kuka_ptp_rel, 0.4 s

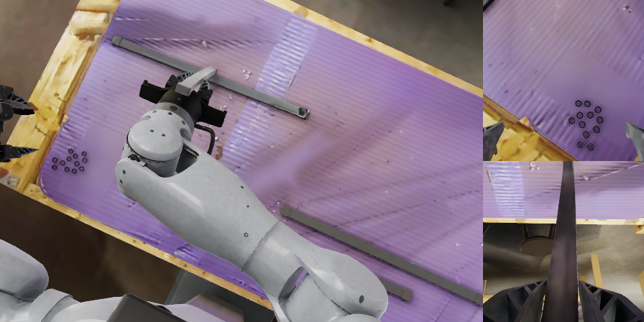R joints -61 -101 8 -68 -111 -2 68, 387 205 306, 73 15 -67, -10 99 11, 20. L joints 94 -18 -34 -56 -38 -26 -35, 189 479 178, 29 -39 -87, -80 -60 0, 83. Camera 130 -3 1247, 17 8 -98, 43 -90 0

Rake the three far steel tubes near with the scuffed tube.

R: PTP_REL {A1 -0.25, A2 -0.06, A3 0.05, A4 -0.46, A5 0.05, A6 -0.01, A7 0.68}
R: GRIP(0.0)
